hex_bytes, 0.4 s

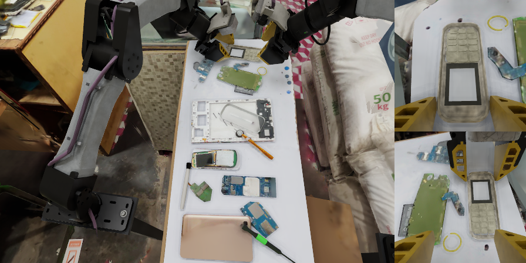R 138 464 486, -61 75 25, 29 -9 95, 56. L 52 528 553, 75 63 -17, -29 8 -95, 50. Camera 552, -7 88 47, 100 8 0

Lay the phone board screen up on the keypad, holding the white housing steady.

84939485F8A677778F64680080080080080080084B
